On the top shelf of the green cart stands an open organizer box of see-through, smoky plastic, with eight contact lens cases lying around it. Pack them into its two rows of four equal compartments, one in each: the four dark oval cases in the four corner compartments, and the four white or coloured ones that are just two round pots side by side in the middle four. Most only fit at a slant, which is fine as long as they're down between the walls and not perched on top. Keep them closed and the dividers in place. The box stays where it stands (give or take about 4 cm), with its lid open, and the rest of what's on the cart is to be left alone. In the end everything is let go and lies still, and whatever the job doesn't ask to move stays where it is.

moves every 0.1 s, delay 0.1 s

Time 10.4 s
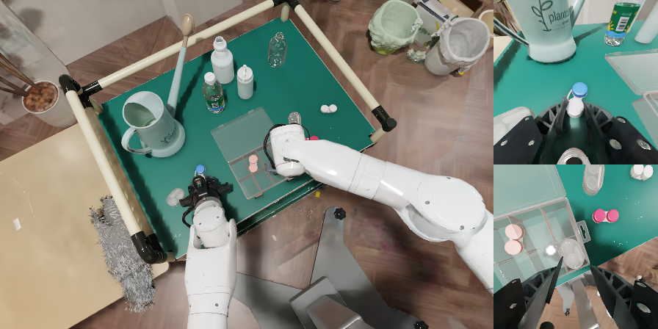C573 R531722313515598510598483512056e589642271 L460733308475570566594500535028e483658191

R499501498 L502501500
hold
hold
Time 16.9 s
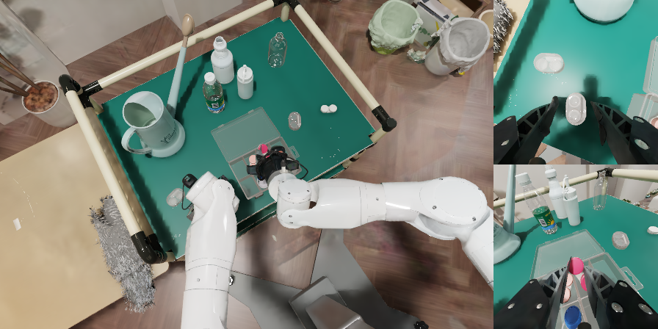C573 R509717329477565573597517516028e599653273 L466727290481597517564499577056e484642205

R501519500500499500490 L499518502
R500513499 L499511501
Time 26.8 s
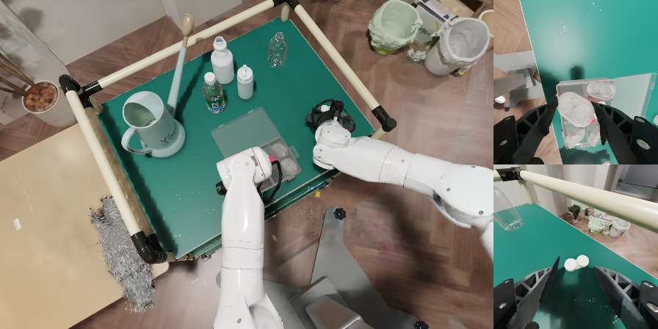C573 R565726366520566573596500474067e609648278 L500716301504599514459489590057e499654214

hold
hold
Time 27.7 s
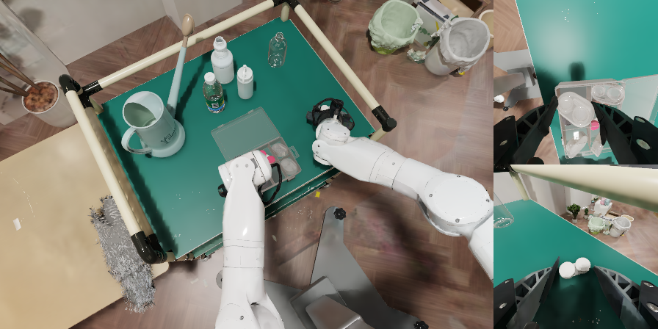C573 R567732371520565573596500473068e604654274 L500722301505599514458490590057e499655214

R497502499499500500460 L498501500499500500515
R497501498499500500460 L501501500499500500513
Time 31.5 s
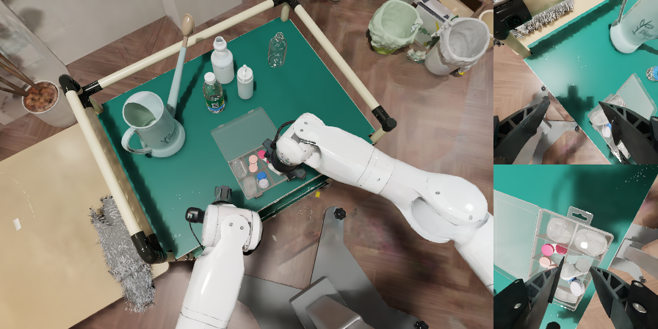C573 R520723314487599502573511433051e594648272 L478704277481595524515479597085e473638186

R501504500499500499514e496506496
R499502496498500500509
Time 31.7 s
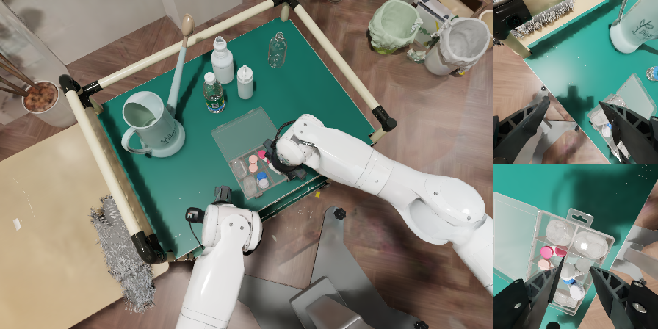C573 R520724315487599503573511433052e594649271 L478704277481595524515479597085e473638186

R500501499500500500507
hold
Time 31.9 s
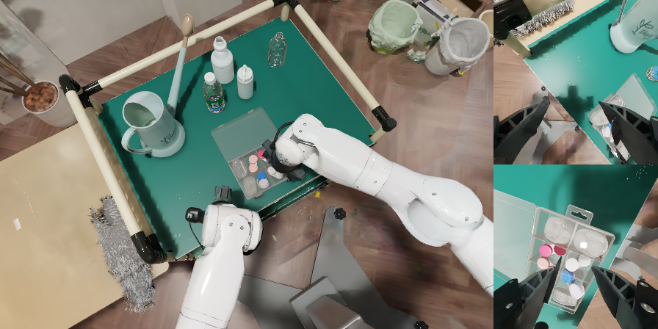C573 R519724314487599502573511433060e593649271 L478704277481595524515479597085e473638186

R502501501
hold
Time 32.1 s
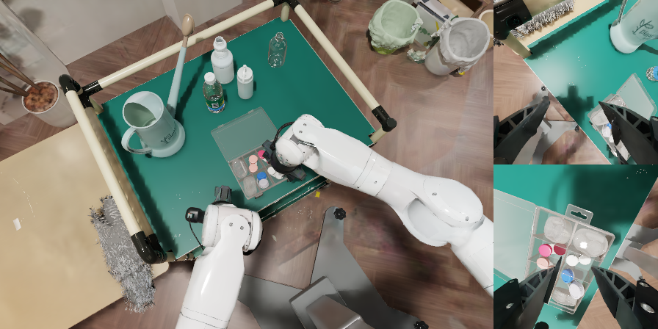C573 R520724314487599502573511433060e593650271 L478704277481595524515479597085e473638186

hold
hold
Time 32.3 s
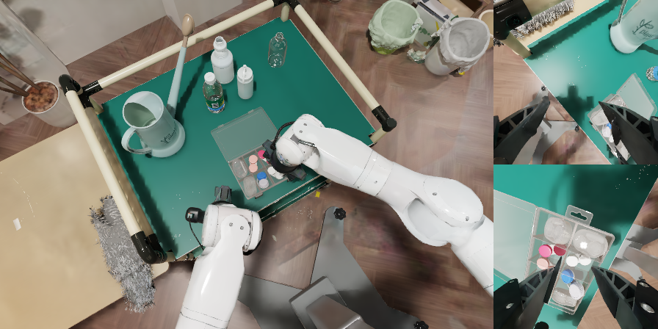C573 R520724314487599502573511433060e593650271 L478704277481595524515479597085e473638186

R500495500
R501490500
R500482500
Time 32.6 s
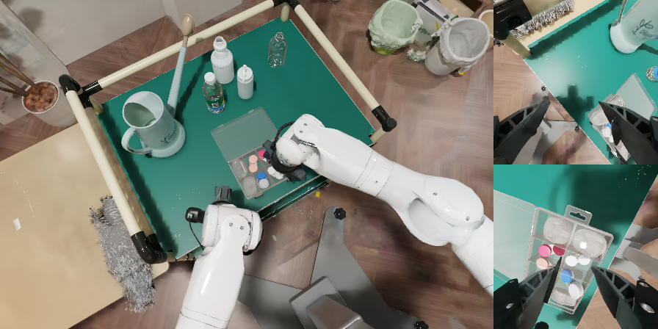C573 R520723314488599502573510433060e594649271 L478704277481595524515479597085e473638186

R500478501
R505474498505490500500
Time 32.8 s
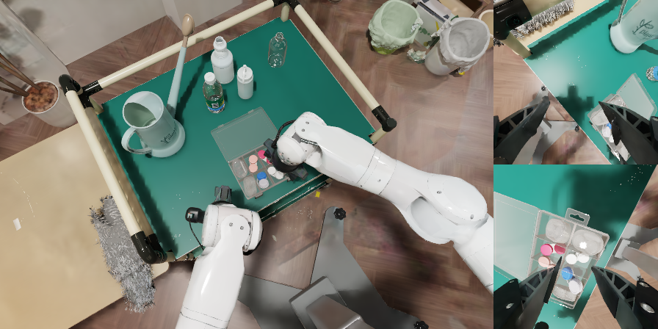C573 R520720314488599502573510433060e595648272 L478704277481595524515479597085e473638186

R511472494510481500500
R518481488512478500513
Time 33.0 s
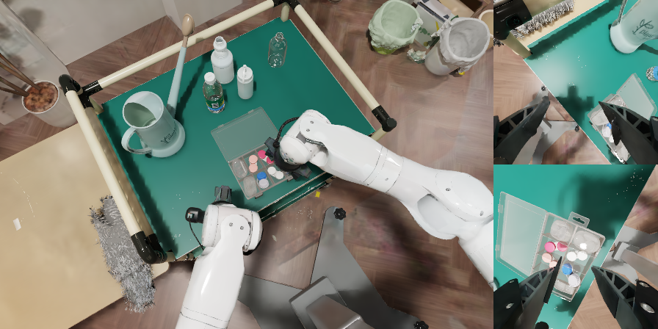C573 R522715313488599505579513440060e600648275 L478704277481595524515479597085e473638186

R522491483512477500513
R520502484508482499520
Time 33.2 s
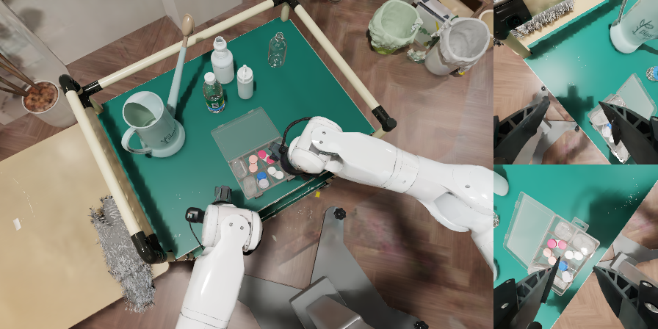C573 R526711311486598512587518454069e608648278 L478704277481595524515479597085e473638186

R512505488505488499514
R505503494503494500508e510492504
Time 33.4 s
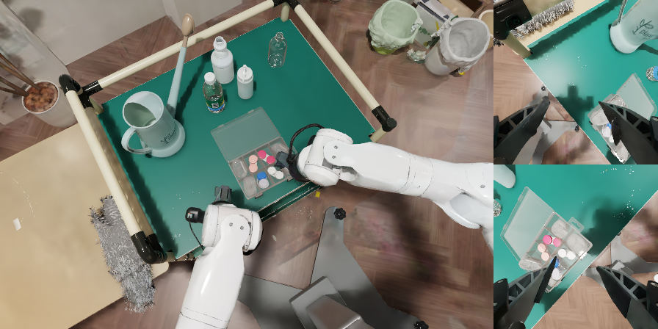C573 R530711309485598516592519465081e615649279 L478704277481595524515479597085e473638186

R502501498e505491503
R501498502
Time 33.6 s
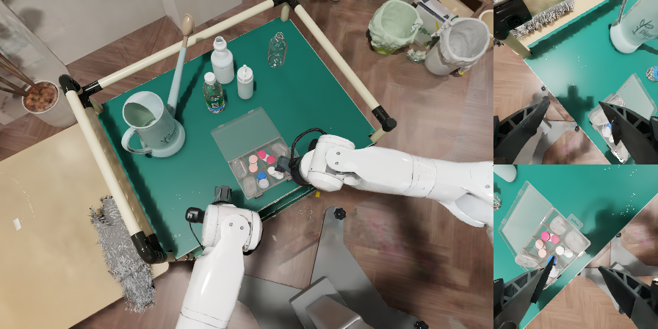C573 R531712307484597516593520468085e617648280 L478704277481595524515479597085e473638186

hold
hold
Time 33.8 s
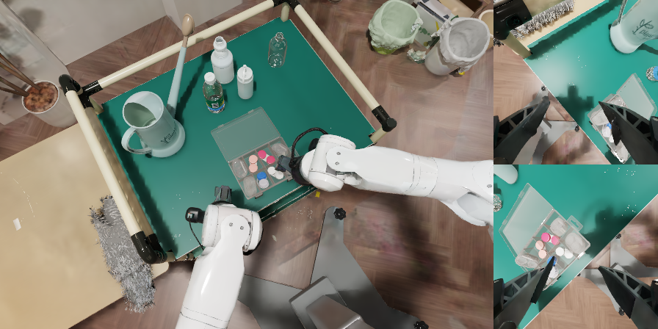C573 R531712308485597517593520469085e617647280 L478704277481595524515479597085e473638186

hold
hold
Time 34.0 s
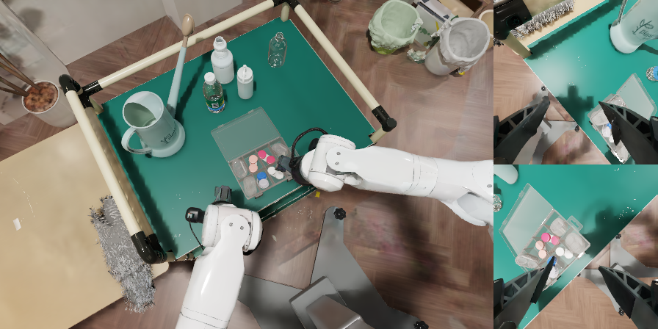C573 R531712308485597517593520469085e617647280 L478704277481595524515479597085e473638186

hold
hold
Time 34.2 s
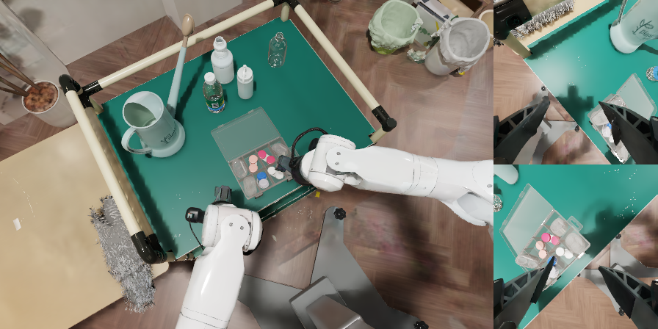C573 R531712308485597517593520469085e617647280 L478704277481595524515479597085e473638186

hold
hold
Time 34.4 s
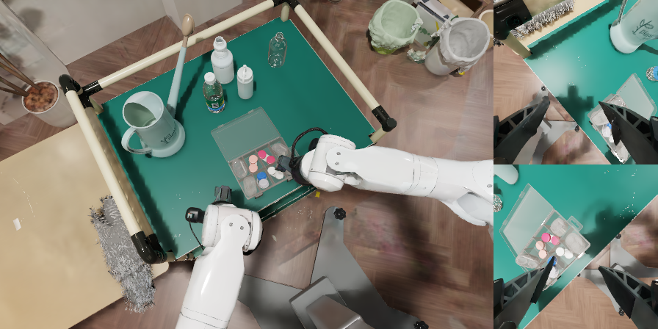C573 R531712308485597517593520469085e617647280 L478704277481595524515479597085e473638186

hold
hold
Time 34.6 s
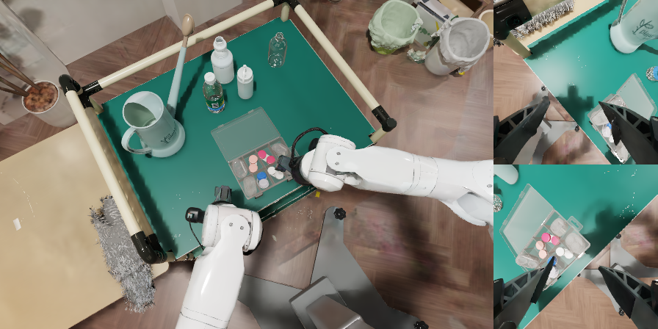C573 R531712308485597517593520469085e617647280 L478704277481595524515479597085e473638186

hold
hold
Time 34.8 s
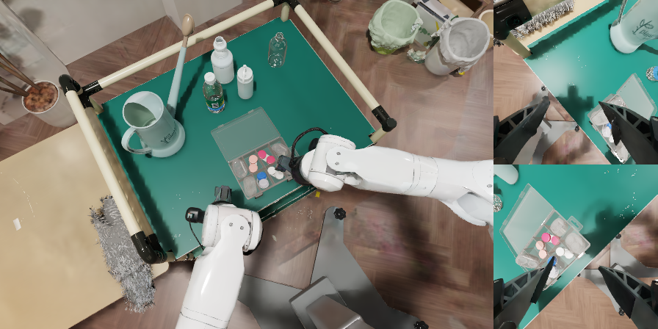C573 R531712308485597517593520469085e617647280 L478704277481595524515479597085e473638186

done
